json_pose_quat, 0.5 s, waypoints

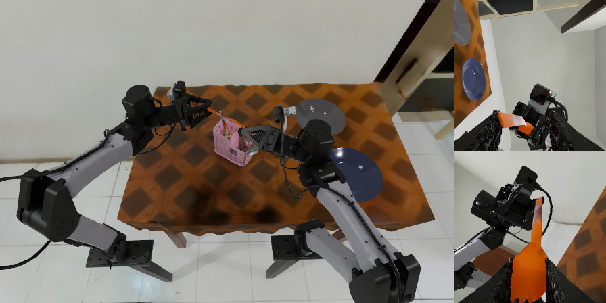R 242 -115 348, 45 89 -2, 50 -27 -82, 26. L 323 -6 365, 22 -98 0, -11 -3 99, 41. Camera -167 -47 870, 55 -2 -83, -3 -100 0
{"right": {"position": [0.242, -0.115, 0.348], "rotation": [0.601, -0.713, -0.050, -0.357], "gripper": 0.026}, "left": {"position": [0.323, -0.006, 0.365], "rotation": [0.696, 0.708, 0.037, 0.117], "gripper": 0.041}}

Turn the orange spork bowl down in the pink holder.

{"right": {"position": [0.238, -0.117, 0.360], "rotation": [0.607, -0.692, -0.069, -0.385], "gripper": 0.025}, "left": {"position": [0.326, -0.015, 0.366], "rotation": [0.698, 0.707, 0.023, 0.114], "gripper": 0.000}}
